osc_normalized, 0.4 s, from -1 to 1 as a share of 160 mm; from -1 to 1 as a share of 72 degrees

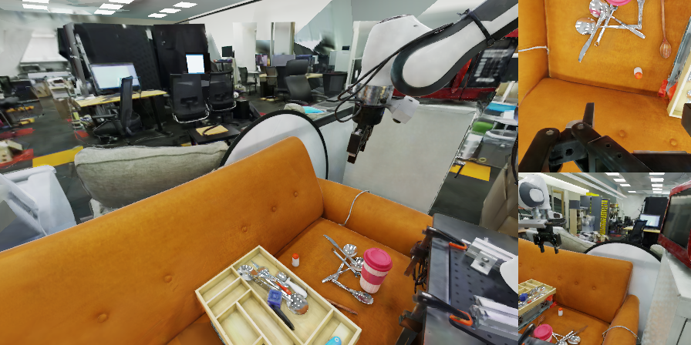R 454 -50 622, 7 -8 -99, 2 100 -8, 81. Camera 324 594 907, 55 -68 -50, -79 -61 -3

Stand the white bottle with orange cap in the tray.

[0.203, 0.083, -0.687, 0.038, 0.055, -0.007, -0.56]
